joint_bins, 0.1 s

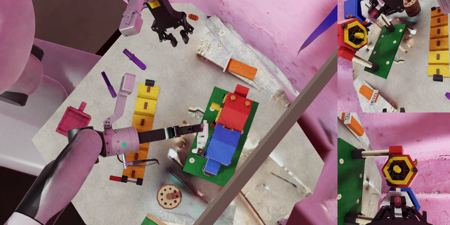R joints 61 46 -102 -117 -4 46 -24, 464 -20 167, 86 47 -21, 24 0 97, 12. L joints 20 26 -5 -131 36 22 -62, 364 193 110, 61 -40 -69, -80 -32 -51, 26. Camera 459 -202 1343, -5 17 -98, 96 29 0

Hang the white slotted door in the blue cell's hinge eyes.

128 128 128 128 126 129 128 0 128 128 128 128 128 128 128 97
